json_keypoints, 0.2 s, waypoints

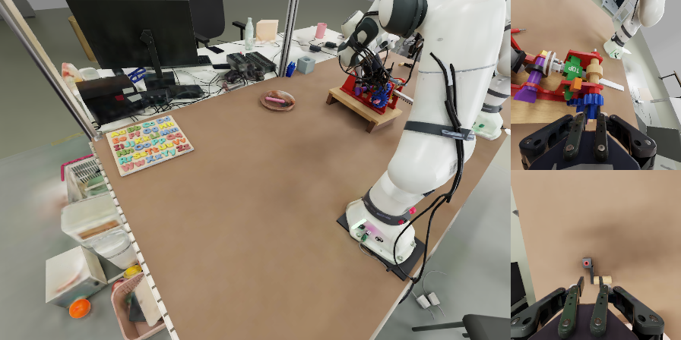R 580 -995 74, -5 -2 -100, 10 100 -2, 35. L 338 16 212, -54 -48 -69, -81 8 58, 20. Camera 4 1086 669, 47 -45 -76, -62 -78 7
{"right": {"points": [586.2, -993.3, 193.9, 577.6, -1022.4, 74.7, 582.9, -967.9, 73.5]}, "left": {"points": [402.7, 74.0, 294.7, 321.4, 18.0, 223.6, 354.0, 14.9, 200.1]}}

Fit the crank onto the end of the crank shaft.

{"right": {"points": [585.8, -993.2, 192.8, 578.4, -1021.1, 73.1, 583.1, -966.5, 72.6]}, "left": {"points": [402.7, 73.9, 294.7, 329.6, 17.1, 217.7, 345.8, 15.6, 206.0]}}
